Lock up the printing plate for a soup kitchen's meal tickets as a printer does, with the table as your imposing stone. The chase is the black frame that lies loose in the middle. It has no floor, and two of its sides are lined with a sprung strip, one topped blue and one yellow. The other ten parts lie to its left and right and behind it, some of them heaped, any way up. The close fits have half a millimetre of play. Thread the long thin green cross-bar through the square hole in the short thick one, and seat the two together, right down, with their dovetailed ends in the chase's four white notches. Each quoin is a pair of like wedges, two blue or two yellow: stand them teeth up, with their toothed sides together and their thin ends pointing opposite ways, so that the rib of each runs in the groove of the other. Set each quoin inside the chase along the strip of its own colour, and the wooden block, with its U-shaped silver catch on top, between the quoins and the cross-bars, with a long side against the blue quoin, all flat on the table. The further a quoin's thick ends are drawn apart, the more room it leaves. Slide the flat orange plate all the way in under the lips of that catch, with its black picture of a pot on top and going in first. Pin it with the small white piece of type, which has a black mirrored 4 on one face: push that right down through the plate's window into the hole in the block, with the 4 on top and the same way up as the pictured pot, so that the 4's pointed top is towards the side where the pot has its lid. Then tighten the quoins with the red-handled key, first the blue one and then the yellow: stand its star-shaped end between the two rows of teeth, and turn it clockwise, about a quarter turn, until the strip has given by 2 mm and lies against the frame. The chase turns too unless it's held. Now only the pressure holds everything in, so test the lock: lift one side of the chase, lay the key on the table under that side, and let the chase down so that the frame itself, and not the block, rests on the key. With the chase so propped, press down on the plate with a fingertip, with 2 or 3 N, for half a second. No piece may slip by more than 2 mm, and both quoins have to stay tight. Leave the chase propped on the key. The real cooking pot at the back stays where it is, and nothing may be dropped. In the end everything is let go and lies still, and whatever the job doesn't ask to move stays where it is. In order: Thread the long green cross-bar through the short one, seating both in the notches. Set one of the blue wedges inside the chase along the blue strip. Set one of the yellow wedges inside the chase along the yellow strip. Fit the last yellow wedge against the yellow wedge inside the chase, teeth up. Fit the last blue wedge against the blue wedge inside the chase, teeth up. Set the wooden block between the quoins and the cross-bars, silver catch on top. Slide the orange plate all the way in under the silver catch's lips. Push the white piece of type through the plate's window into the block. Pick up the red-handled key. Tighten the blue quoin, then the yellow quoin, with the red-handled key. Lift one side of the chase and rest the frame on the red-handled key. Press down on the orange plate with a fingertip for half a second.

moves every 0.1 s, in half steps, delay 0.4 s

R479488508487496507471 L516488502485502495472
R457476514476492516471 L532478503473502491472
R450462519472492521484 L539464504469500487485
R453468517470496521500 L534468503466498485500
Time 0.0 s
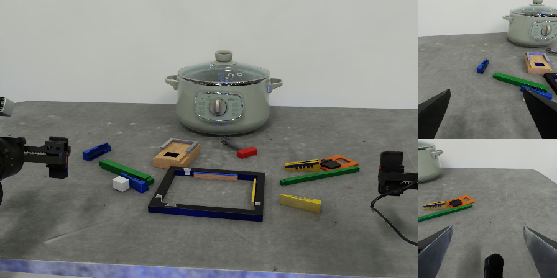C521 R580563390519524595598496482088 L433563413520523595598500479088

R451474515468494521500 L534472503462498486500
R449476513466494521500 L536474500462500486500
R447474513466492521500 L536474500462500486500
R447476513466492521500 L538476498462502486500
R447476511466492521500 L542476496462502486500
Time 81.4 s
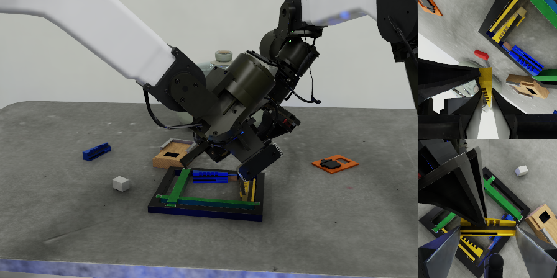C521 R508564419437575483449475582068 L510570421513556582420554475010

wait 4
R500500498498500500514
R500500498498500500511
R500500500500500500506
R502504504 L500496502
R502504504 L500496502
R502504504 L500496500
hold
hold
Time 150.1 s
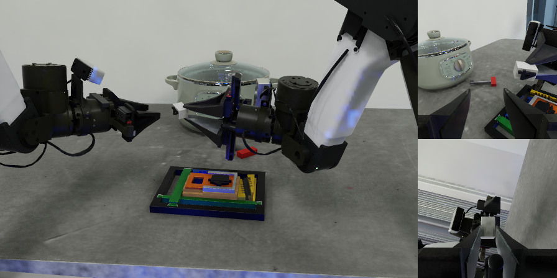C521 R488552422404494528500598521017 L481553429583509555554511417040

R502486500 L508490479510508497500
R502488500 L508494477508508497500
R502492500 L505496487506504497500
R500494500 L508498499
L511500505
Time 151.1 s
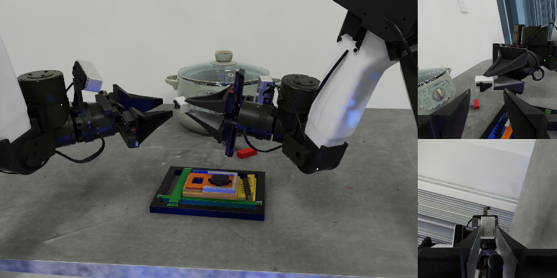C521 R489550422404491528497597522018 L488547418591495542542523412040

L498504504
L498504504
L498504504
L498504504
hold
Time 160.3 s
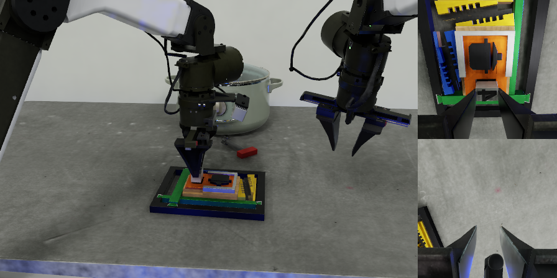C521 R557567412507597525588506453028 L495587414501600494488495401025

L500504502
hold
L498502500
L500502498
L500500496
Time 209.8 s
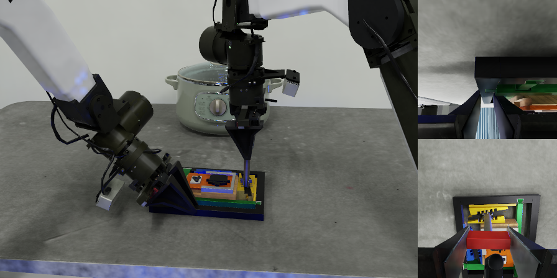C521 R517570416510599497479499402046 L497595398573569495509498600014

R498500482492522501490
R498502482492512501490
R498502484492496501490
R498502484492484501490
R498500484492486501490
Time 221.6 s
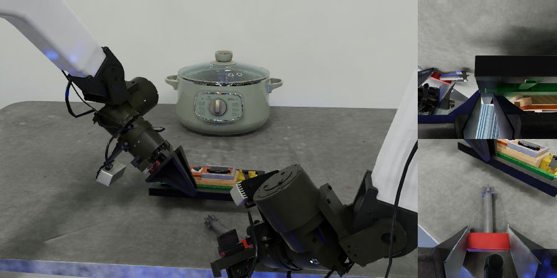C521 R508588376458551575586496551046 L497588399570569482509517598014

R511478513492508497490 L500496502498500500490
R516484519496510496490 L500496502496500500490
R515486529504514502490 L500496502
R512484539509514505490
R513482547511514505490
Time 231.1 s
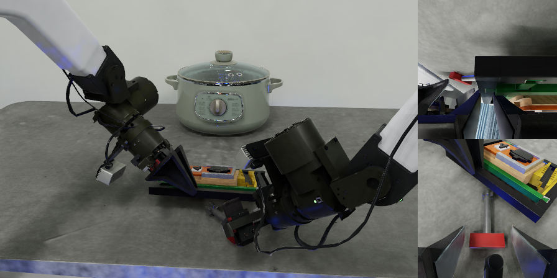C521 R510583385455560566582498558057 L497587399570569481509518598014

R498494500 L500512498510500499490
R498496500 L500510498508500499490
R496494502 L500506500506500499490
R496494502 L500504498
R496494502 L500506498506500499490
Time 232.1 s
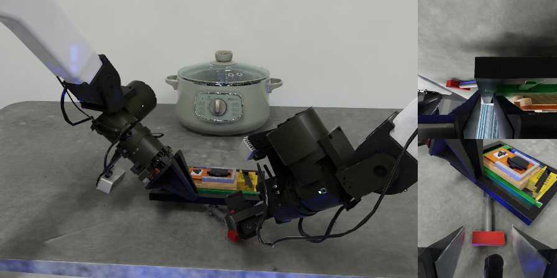C521 R511580384455561566582498557057 L497590399572568486509512599014

L498506498
L498504498
L496504498
L498504498
L498504500
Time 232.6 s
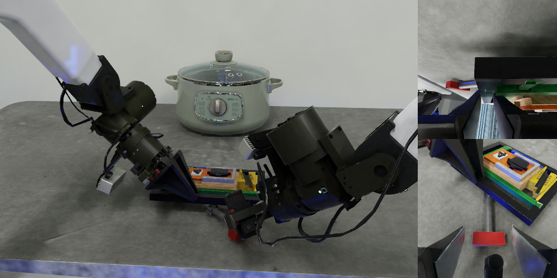C521 R511580384455560566582498557057 L497590399572568486508511599014

L498504500
L498504500
L498504500
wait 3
L498502500500500502514
L498502500500500502509
L498500500498498500505
L501494506496496498500
L501496506496496498500
L500496504
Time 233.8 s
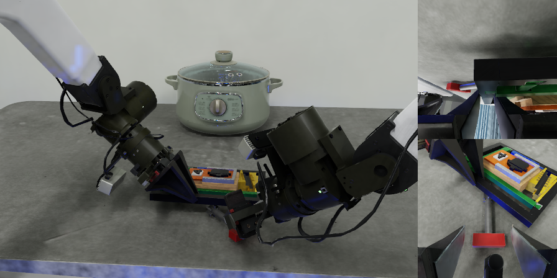C521 R511580384455560566582498557057 L497591398571569486510509599020

L502496504
R492486525491500493460 L502496502
R487472550483500486460
R488474545483498486460
R492492541478494482476 L500488500
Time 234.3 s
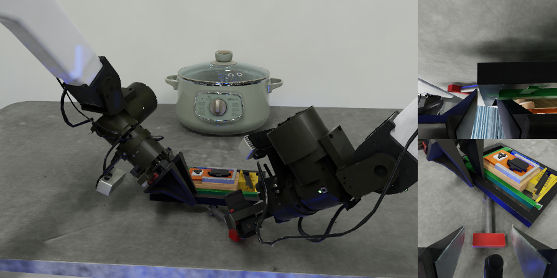C521 R511580384455560566582498557057 L497591398570570486510510599022

R491498549474494476492 L500478500
R490496541480494482500 L500478500
R492500541478494482500 L488466499
R489502551474494478500 L472452501
R492500541480496484500 L476458500
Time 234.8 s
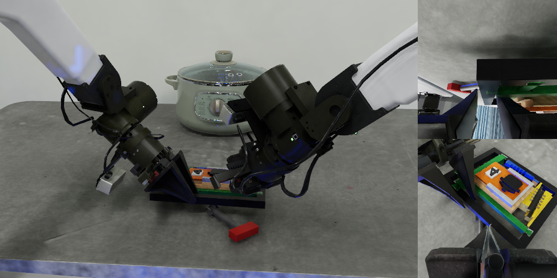C521 R507574396462571559582498557000 L497590398571569486509510599022

R494508537478496482500 L468478505509508511500
R489514547472496479500 L457492510518514522500
R494510537478496484500 L463496512518512520500
R502514520483496488500 L457498512520512522500
R498518518483496488500 L450496519525516528500
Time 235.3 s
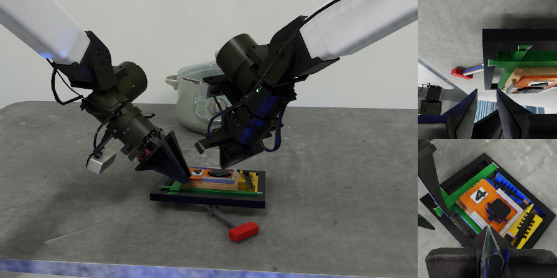C521 R504572409472584547581495558000 L493581399570570487509510599022

R497514512487498493500 L440492524529518531500
R502510498492498497500 L438494522529520533500
R503504494 L436494522528520535500
R502504498 L438492524530520535500
R500504498 L436492526529518533500
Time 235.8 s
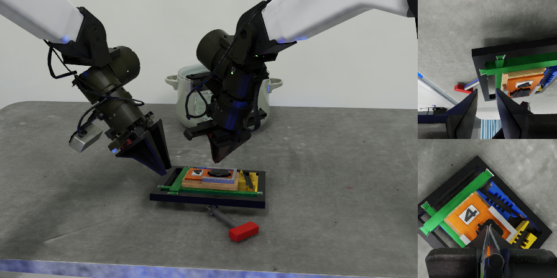C521 R502574419480592535580495559000 L483580404556582492518497598022

R500504498 L436490526529518533500
R500504498 L436490528530520535500
L440490528527520533500
L460492520518512524500
L463492516516510521500
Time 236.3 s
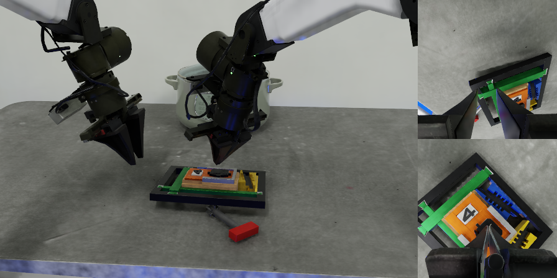C521 R502575419481592533580495560000 L468578411534594505533483593022

L465492515518512520500
L464492518518512520500
L469494515516510517500
L475494515514508515500
L477496512511506513500
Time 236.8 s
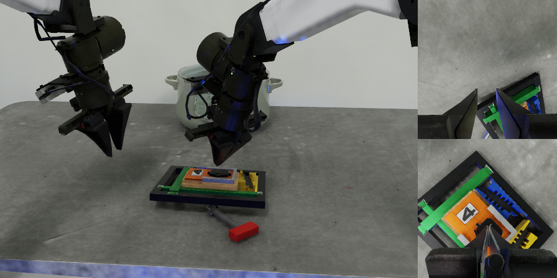C521 R502575419481593532580496560000 L457576417517597518547476585022

L479496512511506511500
L479494512511506511500
L479494512511506513500
L483494512509506511500
L489496507507504507500
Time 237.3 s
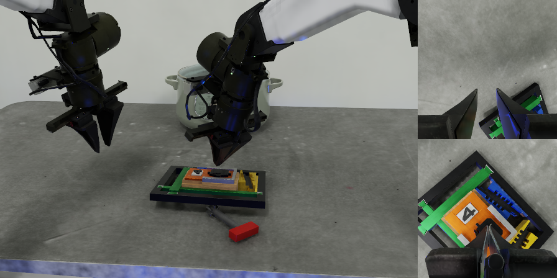C521 R502575419481593532580496560000 L451575419509596525554474580022

L493496507505502506500
L492496505
L494498505
L494498505
L494496505
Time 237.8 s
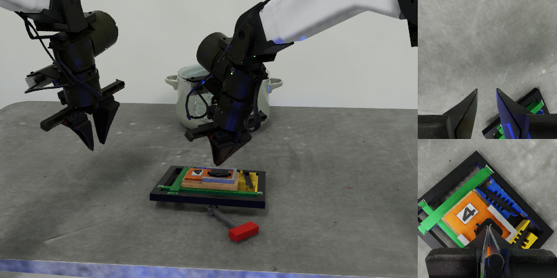C521 R502575419481593532580496560000 L448574421505596529558474577022

L496498504
hold
hold
hold
hold
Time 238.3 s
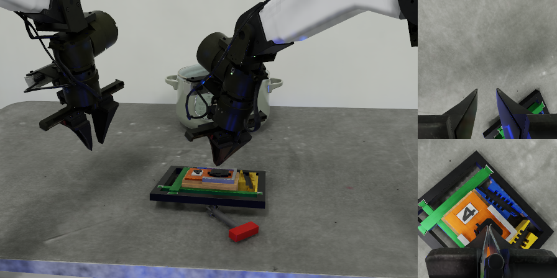C521 R502575419481593532580496560000 L447574421504595530558474577022

R500504498500498498500
R498508496
R498512496500496496500
R498514496
R498514496
R498512498
R498512500
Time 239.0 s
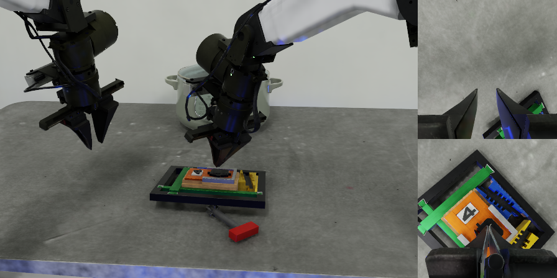C521 R502576418481593532579495561000 L447574422503595530559474577022

R500514500
R502512498
R504512496
R505512493
R505512493
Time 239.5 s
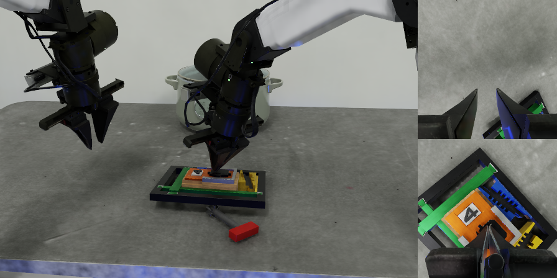C521 R501578418481593532579495562000 L447574422503595530559474577022

R505512493
R505512493
R505510493
R503510494
R503510494
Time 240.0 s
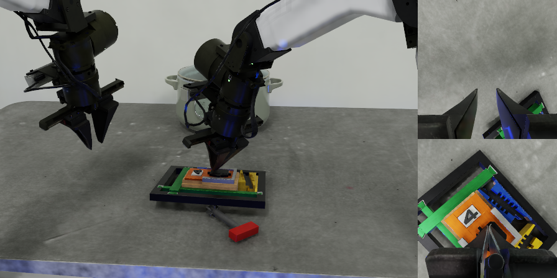C521 R501578419480592533579495562000 L447574422503595530559474577022

R505510493
R505510493
R503510494
R503510494
R505510493
R505510493
R503510494
R503510494
R505510493
R505510493
R505492493
R505472493
R526456483
R544442480
R554436477
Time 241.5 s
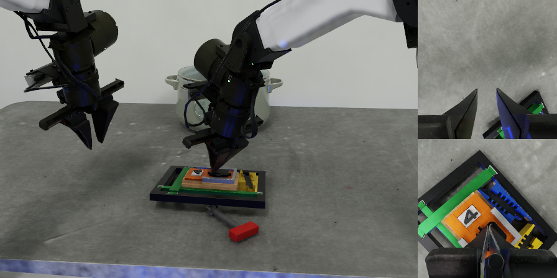C521 R501578419480592533579495562000 L447574422503595530559474577022

R558440476
R556442472
R554440473
R532460483
R509480493
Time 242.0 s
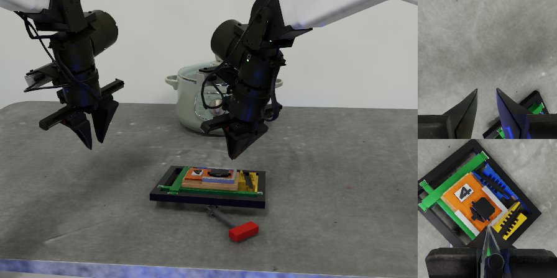C521 R510569413483594531579494562000 L447574422503595530559474577022

R498492500
R496490502
R496488502
R496488502
R496490502
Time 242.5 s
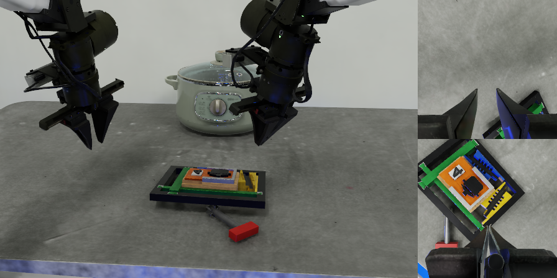C521 R519562409483594531579494562000 L447574422503595530559474577022

R498492504
R498494504
R498496502
hold
hold
hold
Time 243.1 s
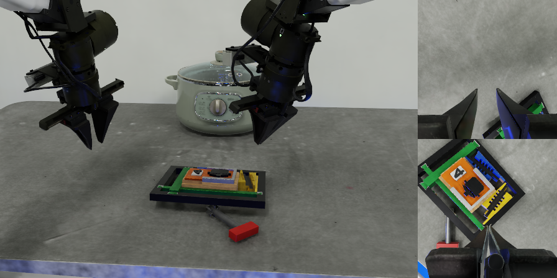C521 R519561409482593531578494562000 L447574422503595530559474577022

hold
R500500500500500500540 L500500500500500500540
R500500500500500500540 L500500500500500500540
R500500500500500500540 L500500500500500500533
R500500500500500500539 L500500500500500500514
R500500500500500500526 L500500500500500500505
R500500500500500500510
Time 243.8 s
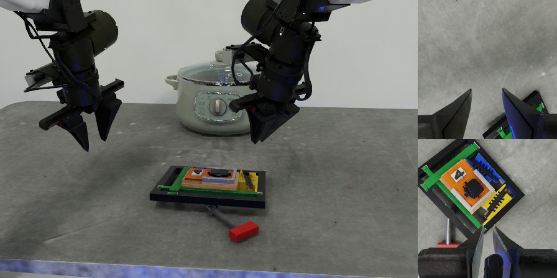C521 R518560409482593532578494562021 L447574422503595530559474577046

hold
hold
hold
hold
hold
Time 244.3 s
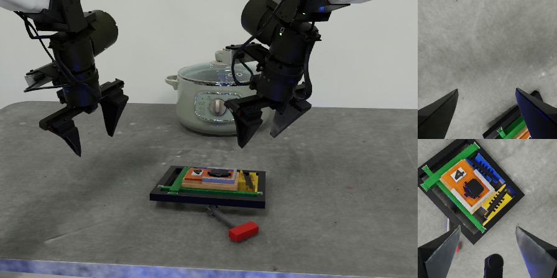C521 R518560409482593532578494562069 L447574422503595530559474577069

hold
hold
hold
hold
hold
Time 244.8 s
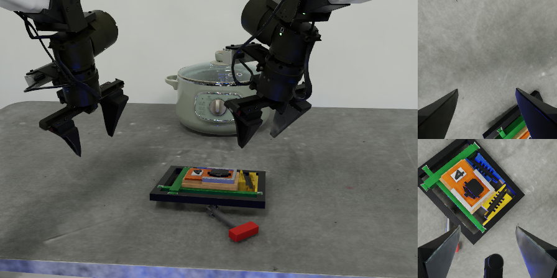C521 R518560409482593532578494562069 L447574422503595530559474577069

hold
hold
hold
hold
hold
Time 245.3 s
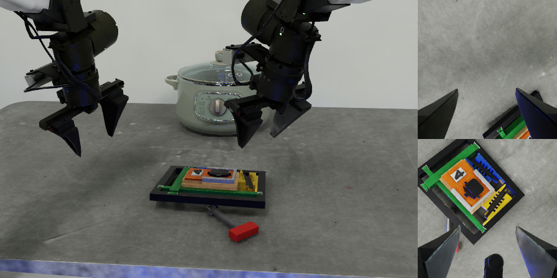C521 R518560409482593532578494562069 L447574422503595530559474577069

done
